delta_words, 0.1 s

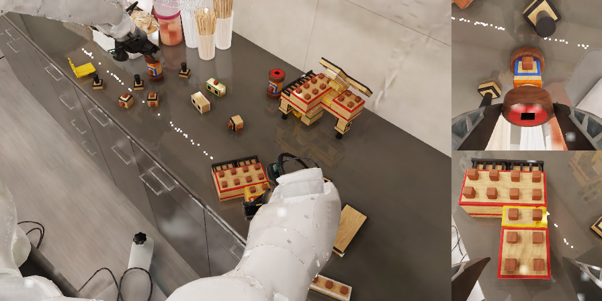R 97 727 425, -12 87 49, 97 0 25, 74. L -242 717 968, 28 87 42, -83 0 55, 51. Camera 807, 0 78 63, 100 0 0

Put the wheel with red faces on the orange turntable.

R right 0 tipaway 0 open 1 L left 2 down 8 near 3 tipleft 1 close 41
